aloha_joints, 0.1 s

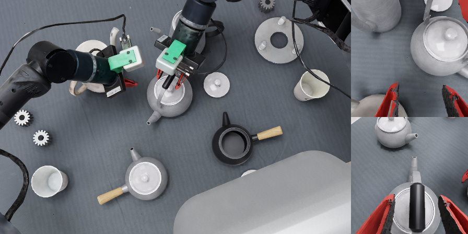R joints 30 162 -105 35 -71 -79, 432 -3 156, -43 57 -70, 79 61 1, 40. L joints -30 152 -93 -13 57 44, 487 72 125, -7 -56 -83, -99 11 1, 40. Camera 216 69 919, 17 -7 -98, -38 -93 0
[-0.526, 2.658, -1.617, -0.220, 1.003, 0.776, 0.41, 0.531, 2.830, -1.840, 0.614, -1.234, -1.386, 0.40]

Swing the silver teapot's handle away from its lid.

[-0.526, 2.658, -1.617, -0.220, 1.003, 0.776, 0.40, 0.523, 2.829, -1.839, 0.607, -1.223, -1.383, 0.30]
